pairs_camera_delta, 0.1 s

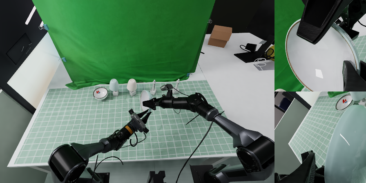R 69 57 713, -85 4 53, 53 -3 85, 99. L 58 111 721, 71 -56 41, 62 78 0, 11. Camera 855, -2 -63 -77

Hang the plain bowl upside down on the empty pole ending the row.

R: position x=-7 y=-1 z=+10 rotation rx=+0.1 ry=+0.9 rz=+0.7 grip=+1 | L: position x=+0 y=+0 z=+0 grip=-7
